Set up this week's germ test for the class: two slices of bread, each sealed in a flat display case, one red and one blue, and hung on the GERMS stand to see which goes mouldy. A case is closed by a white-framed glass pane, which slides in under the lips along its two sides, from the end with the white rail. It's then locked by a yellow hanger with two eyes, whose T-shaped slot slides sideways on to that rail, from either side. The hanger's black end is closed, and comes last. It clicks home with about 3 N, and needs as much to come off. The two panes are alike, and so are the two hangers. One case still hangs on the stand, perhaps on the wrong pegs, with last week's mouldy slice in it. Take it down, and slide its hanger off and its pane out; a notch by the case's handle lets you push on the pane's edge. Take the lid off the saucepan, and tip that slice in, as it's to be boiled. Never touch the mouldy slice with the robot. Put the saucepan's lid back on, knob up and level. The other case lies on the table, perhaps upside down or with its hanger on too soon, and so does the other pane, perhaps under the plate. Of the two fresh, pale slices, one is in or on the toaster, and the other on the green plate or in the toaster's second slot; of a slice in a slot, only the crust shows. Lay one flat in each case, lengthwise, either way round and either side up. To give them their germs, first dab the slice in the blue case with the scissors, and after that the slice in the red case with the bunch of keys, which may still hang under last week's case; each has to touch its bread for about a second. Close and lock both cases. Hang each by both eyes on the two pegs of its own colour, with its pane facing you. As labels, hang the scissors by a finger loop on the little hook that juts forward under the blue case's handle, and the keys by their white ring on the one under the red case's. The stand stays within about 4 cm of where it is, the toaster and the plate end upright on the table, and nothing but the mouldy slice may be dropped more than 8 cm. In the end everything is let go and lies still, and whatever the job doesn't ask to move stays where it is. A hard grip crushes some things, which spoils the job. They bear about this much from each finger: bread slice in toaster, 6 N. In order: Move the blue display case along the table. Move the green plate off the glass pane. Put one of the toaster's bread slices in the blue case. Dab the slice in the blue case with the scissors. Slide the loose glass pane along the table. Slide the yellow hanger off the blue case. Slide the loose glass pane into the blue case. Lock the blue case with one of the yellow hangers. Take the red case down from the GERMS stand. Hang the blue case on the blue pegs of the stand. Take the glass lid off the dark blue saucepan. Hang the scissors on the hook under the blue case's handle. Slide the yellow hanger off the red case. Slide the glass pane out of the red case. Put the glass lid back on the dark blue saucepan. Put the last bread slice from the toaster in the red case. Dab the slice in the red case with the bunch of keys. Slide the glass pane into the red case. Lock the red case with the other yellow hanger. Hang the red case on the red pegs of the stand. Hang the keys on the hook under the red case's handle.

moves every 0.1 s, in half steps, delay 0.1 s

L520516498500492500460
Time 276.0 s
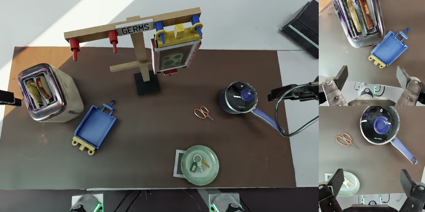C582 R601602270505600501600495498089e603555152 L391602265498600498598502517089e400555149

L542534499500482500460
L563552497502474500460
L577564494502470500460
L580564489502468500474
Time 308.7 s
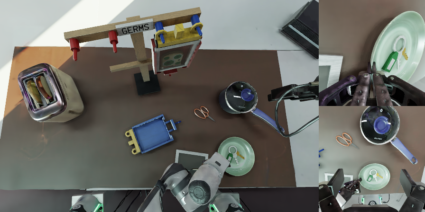C582 R601602270505600501600495498089e603555152 L586687207557582509581442513004e458583159

L506506503
L502506500
L498506498
L496506498
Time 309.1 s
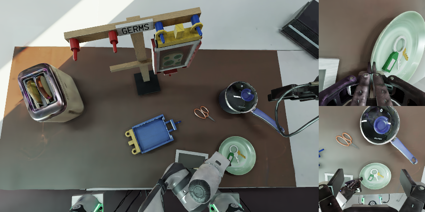C582 R601602270505600501600495498089e603555152 L587687208558581510580441513004e459584159

L496506498
L496506498
L496506498
L496506498
L496506498
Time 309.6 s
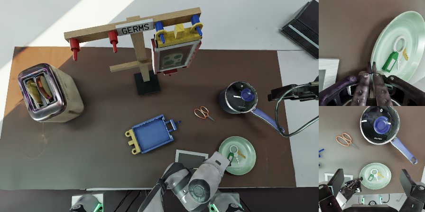C582 R601602270505600501600495498089e603555152 L587687208558581509580441513004e459584160

L496506498
L496506498
L496506498500500500520
L496506498500500500520
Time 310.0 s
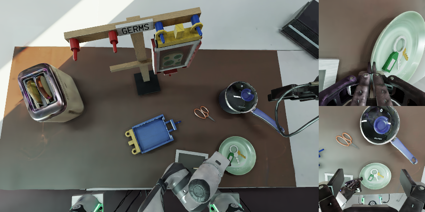C582 R601602270505600501600495498089e603555152 L587687208558581509580441513004e459584160

L496504498500500500520
L498498500500498500508
L494500501
L494500501
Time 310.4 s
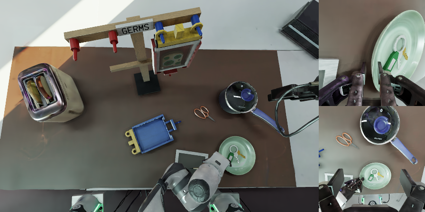C582 R601602270505600501600495498089e603555152 L587688207559581509579441513024e458584160

L494500499
L494500499
L494500499
L494500499
L494500499
L476476497
L458452493
L428418498
L405384502498498504500
L384364513497498506500
L407388508
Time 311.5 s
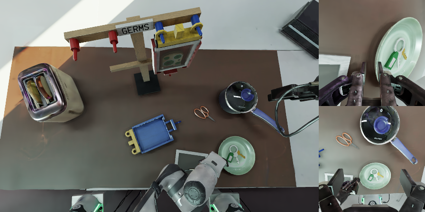C582 R601602270505600501600495498089e603555152 L577679210556582510581443515024e451576158

L400392513497500506500
L397400519497498506500
L388396528499498506500
L379386535499498508500
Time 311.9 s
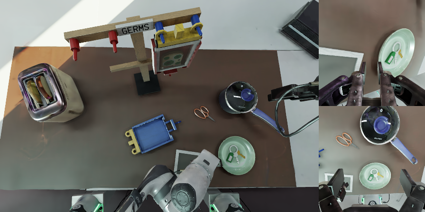C582 R601602270505600501600495498089e603555152 L564668213553584509582446518024e440567154

L376380535501500508500
L374376534503500510500
L374378534503500510500
L374380534503498510500
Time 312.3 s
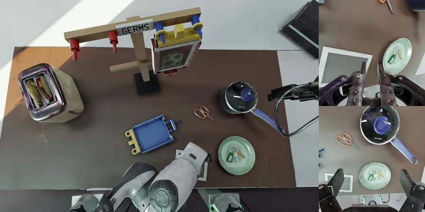C582 R601602270505600501600495498089e603555152 L547654220549587508584450521024e426559150

L376382535503496510500
L377384537503496510500
L377384537503496510500
L379384539503496510500
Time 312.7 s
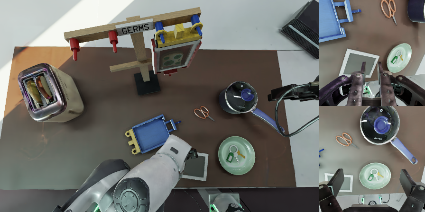C582 R601602270505600501600495498089e603555152 L528639227545589506586455524024e413555144

L379384543505496511500
L382380546505496511500
L384380550507498511500
L398390547507498509500
